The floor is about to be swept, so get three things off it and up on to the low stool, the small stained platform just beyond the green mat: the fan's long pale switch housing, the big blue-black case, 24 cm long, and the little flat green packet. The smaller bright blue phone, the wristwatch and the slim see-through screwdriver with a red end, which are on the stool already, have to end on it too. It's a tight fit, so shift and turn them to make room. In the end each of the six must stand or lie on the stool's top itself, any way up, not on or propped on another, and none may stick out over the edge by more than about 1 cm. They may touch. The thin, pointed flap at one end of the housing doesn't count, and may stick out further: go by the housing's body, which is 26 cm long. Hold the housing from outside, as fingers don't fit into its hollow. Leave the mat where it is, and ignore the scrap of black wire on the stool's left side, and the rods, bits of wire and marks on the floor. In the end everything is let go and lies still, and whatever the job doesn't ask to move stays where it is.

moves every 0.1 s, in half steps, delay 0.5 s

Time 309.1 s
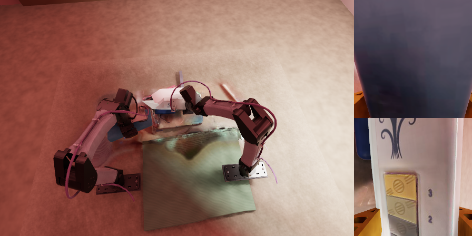C563 R506724389473576558496438579063 L440709347499598521540520410081

R497504500
R497504500
R498504501
R498504501
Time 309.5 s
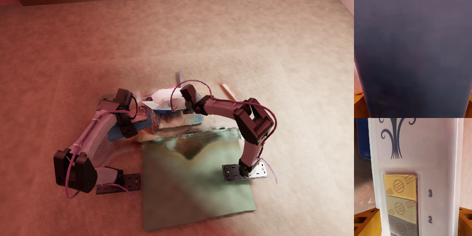C563 R506724389472577557494439579063 L440709347499598521540520410081

R498498501494500499490
R498494501489502498490
R500490503483502498490
R504488505479504499490
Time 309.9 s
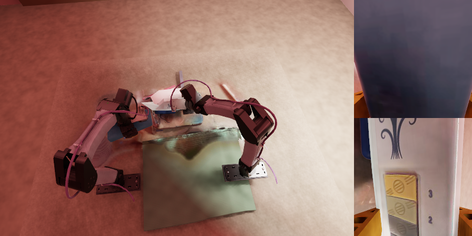C563 R506724388471577556493439579063 L440709347499598521540520410081

R508488511476506498490
R510486513473508498490
R510488513472508499490
R512488513472508499490
R512488513472510499490
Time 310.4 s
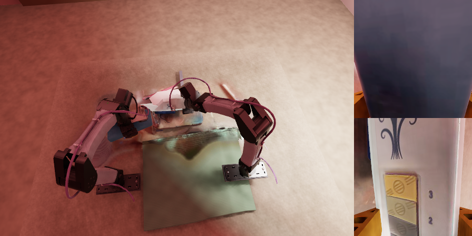C563 R505723387471582550489446583063 L440709347499598521540520410081

R514488512470510497490
R514490512470510497490
R514490512470510497490
R516492511470510497490
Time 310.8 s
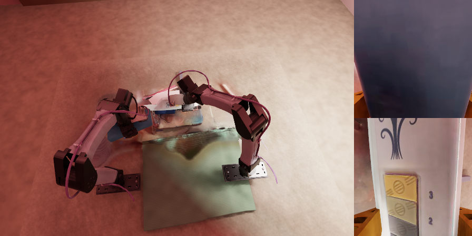C563 R504721388472589537488459590063 L440709347499598521540520410081

R516492511470510497490
R514494509473510498490
R514494509476510498490
R515494506479510499490
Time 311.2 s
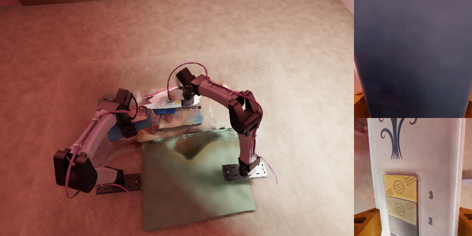C563 R504720390474594523487473595063 L440709347499598521540520410081

R515496506482510499490
R515496506484510499490
R515496504486510498490
R515496504489510498490
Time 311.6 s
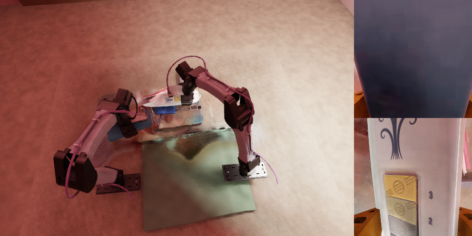C563 R503719392475596512487485598063 L440709347499598521540520410081

R514496502492510499490
R516496501494510499490
R515496504494512499490
R515496504496512498490
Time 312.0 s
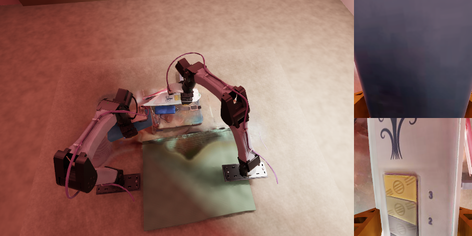C563 R503719393475597505487491599063 L440709347499598521540520410081

R514496505497510500490
R512496506499510498490
R508496507502508499490
R506496508502506499490
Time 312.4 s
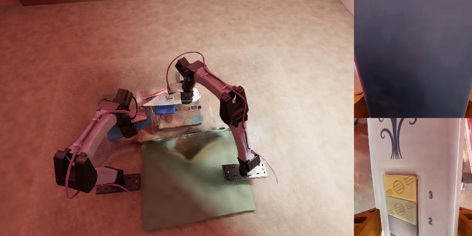C563 R503719393475597503487493599063 L440709347499598521540520410081

R504498509
R503498510
R503498510
R501498512506500498490
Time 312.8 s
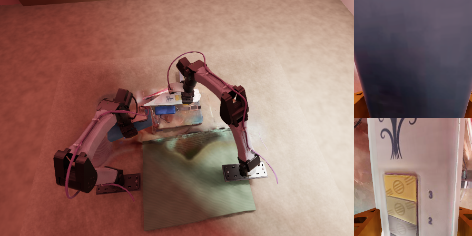C563 R505719392475597501490497599063 L440709347499598521540520410081

R501498512506500498490
R501494512
R500490510
R501486512
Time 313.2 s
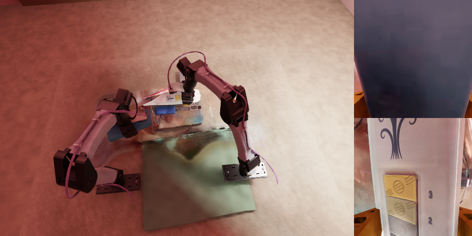C563 R505719392475597500491498600063 L440709347499598521540519410081

R501484512
R501486512501500502490
R500486513
R498488514500498503490
R496490511
R492490506499496506490
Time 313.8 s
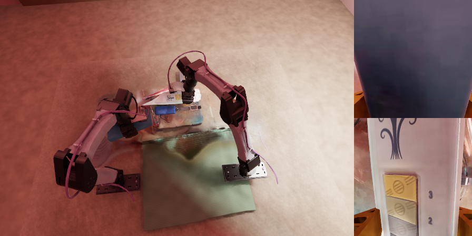C563 R506718393477597501492497600063 L440709347499598521540519410081

R491490502499494506490
R490490500499494506490
R489490498499494506490
R489490498501494504490
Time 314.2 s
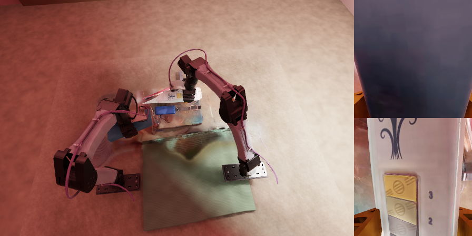C563 R507718395478598501494498600063 L440709347499598521540519410081

R489490498502494506490
R489490498502494506490
R489492498502494506490
R489492498502496506490
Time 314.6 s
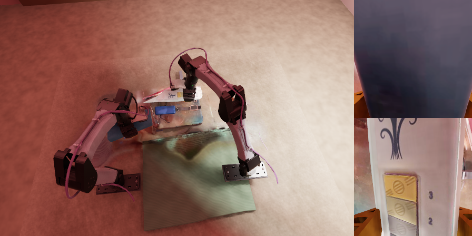C563 R508718396479598500494499600063 L440709347499598521540519410081

R489492498502498506490
R490492497
R488492494499498506490
R484492492499498506490
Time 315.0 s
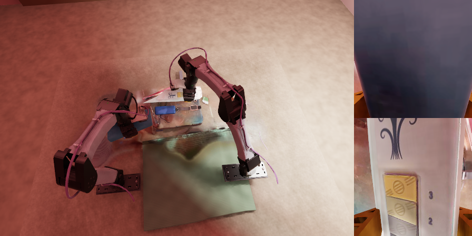C563 R508718396479598500493499600063 L440709347499598521540519410081

R484492492499500506490
R484492492500500507490
R485492494500500507490
R484494492502500506490
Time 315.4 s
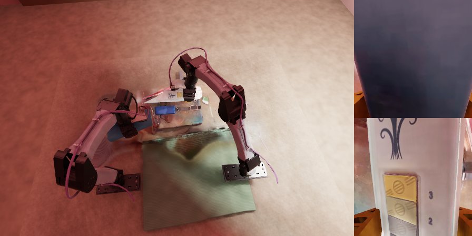C563 R507718395478598499492499600063 L440709347499598521540519410081

R485494494
R485494494
R486490495
R488490494
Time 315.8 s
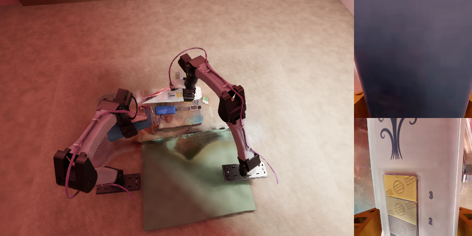C563 R507718395477597498492500600063 L440709347499598521540519410081

R489490496
R489490496
R489488496
R492486496
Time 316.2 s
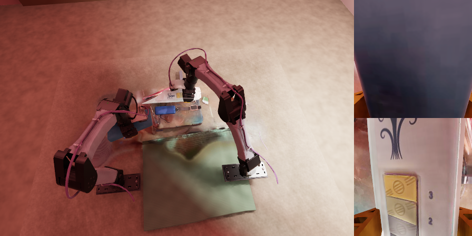C563 R506718395476597498491500600063 L440709347499598521540519410081

R495486496
R499486498
R500486500
R502488503
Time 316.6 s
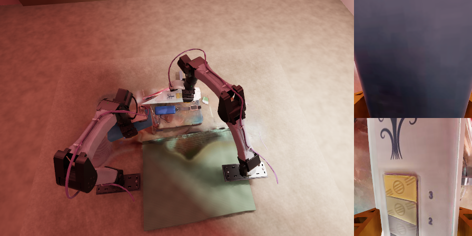C563 R505719395476597498491500600063 L440709347499598521540519410081

R502490503
R502496503
hold
hold
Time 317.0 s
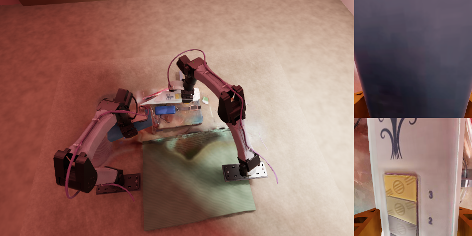C563 R505718394475597498491499600063 L440709347499598521540519410081

hold
R504502502
R505504504499500498490
R507504502499500496490
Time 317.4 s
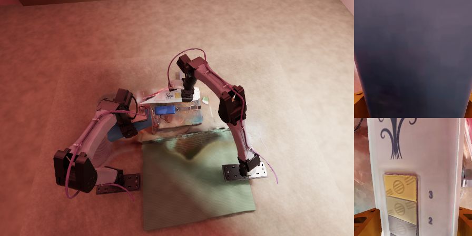C563 R504717394475597499491498600063 L440709347499598521540519410081

R508504504
R508506504
R511506504
R511508504501500494490
R511508504500500493490
R511510504
R511512504
R511512504
R511514504
R511514504
R511516504
R511516504
R511516504
R511516504
R511516504
R511516504
R511514504
R510514503
R507514502
R506514501
R504512499
R502512499
R502512499
R500510497
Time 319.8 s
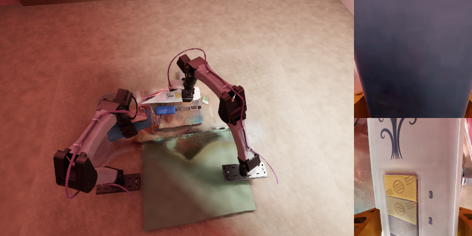C563 R505717394476597500492498600063 L440709347499598521540519410081

R499508498
R500504500
hold
R498504501
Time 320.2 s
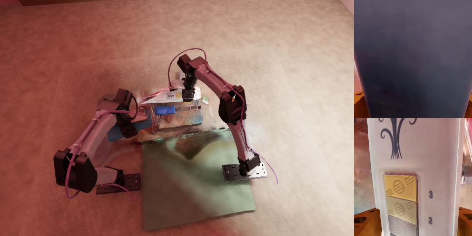C563 R506718395477597500492498600063 L440709347499598521540519410081

R498506501
R498506501
R497506500
R499508498
R499510498
R500510500
R500512500
R500512500497500500490
R500512500
R500512500
R499510498
R499508498
R499508498
R499508498
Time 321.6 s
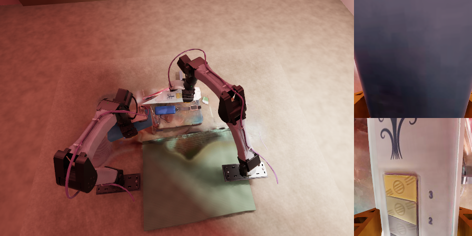C563 R506719395477597499491499600063 L440709347499598521540519410081

R500508500
R502508499
R502508499
R502506499
R502506499
R502506499
R503506500
R503506500
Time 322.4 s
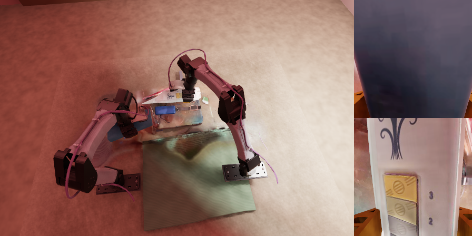C563 R506719395476597499491499600063 L440709347499598521540519410081

R502506499
R502506499
R502506499
R502506499
R502506499
R502504499
R504504499
R503502498
R503502498
R503502498
hold
R503502498
hold
R503502498
R503502498
hold
hold
R502502499
R502502499
hold
R502502499
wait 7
R502502499500500500508
hold
hold
R503502498
R503502498
R502502496499500498514
R502502496
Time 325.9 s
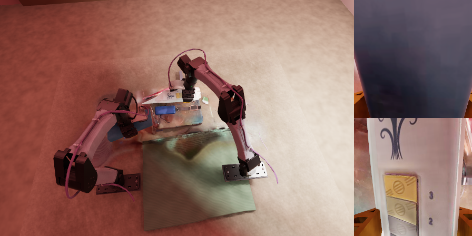C563 R506719395476597499491499600063 L440709347499598521540519410081

R500498497500500500495
R499488498502500503486
R499486498502500503492
R500486497
R501486494
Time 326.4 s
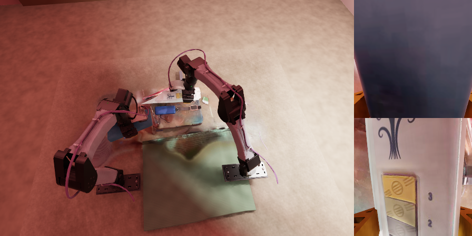C563 R506721395478597498491500600076 L440709347499598521540519410081

R501486494
R499486496
R499486498
R499486498
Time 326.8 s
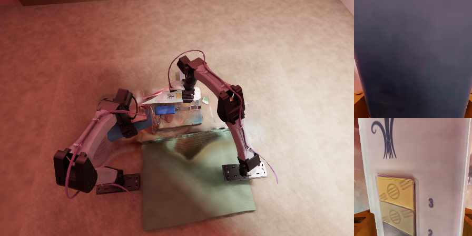C563 R506721395478598498491500600066 L440709347499598521540519410081

R499488498
R499488498
R499488498
R499488498
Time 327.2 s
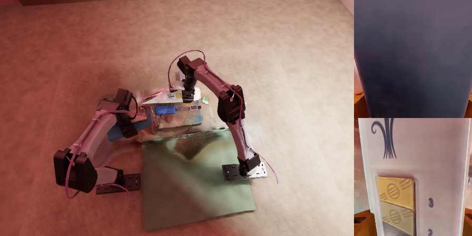C563 R506721395478597499491499600066 L440709347499598521540519410081

R499488498
R499488498
R499488498
R499488498500500503504
R499490498
R499494498
R499510498
R500524497495500496500
R500526497495500496500
R500524500
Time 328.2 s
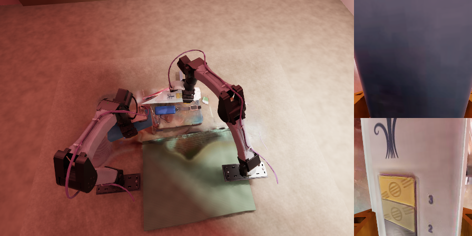C563 R506718395476597500491498600069 L440709347499598521540519410081

R500524500
R500524500
R500522500
R501516502
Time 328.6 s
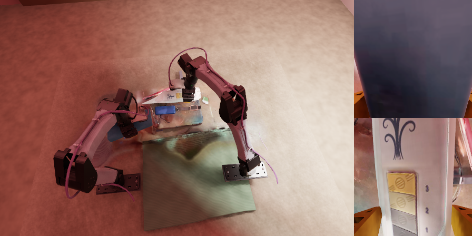C563 R506717395475597501491497600069 L440709347499598521540519410081

R501508502
hold
hold
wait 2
R498498501500500500506
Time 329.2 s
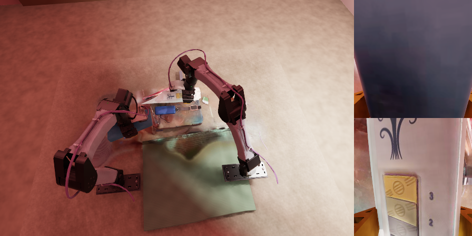C563 R506720395477597499491499600069 L440709347499598521540519410081

R498498501500500500506
hold
hold
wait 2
R500500500500500500507
